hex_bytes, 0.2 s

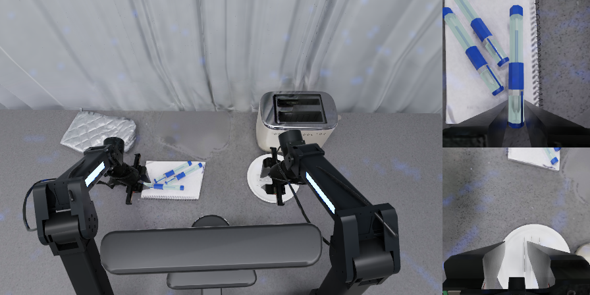R 119 796 296, -37 92 8, -3 -10 99, 31. L -269 882 318, 34 94 1, -6 3 -100, 18. Camera 929, -1 89 47, 100 2 0

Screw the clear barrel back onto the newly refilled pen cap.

8008008008008008009E37DA80186180C805804FFF
